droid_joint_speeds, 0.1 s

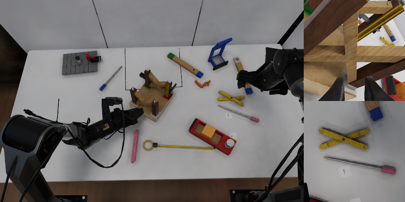R joints -5 93 -74 -2 62 11, 356 -342 187, 20 -4 -98, -26 -96 -1, 99. L joints -20 112 -30 37 -60 -54, 324 61 93, 53 -77 -35, -39 -59 70, 19. Camera 1 4 861, 43 1 -90, -3 -100 -2

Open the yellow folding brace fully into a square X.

[0.10, 0.83, -0.46, 0.03, 0.07, 0.14, 0.01, 0.23, -1.00, 0.36, -0.14, 0.69, 0.35, 0.82]
